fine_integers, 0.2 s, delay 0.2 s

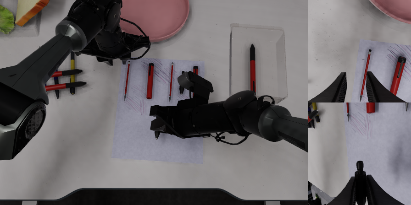R 265 -16 70, 13 68 -73, -7 -72 -69, 12. L 432 82 64, 8 -6 -100, 9 -99 7, 24. Camera -2 -4 864, 37 0 -93, 1 -100 0
26469,-1605,6978,-23817,1414,-1249,1172,43211,8219,6433,30738,1374,1187,2417

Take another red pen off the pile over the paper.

31524,-59,7053,-25801,1209,-1302,0,42966,14708,6920,29551,9870,1194,2524
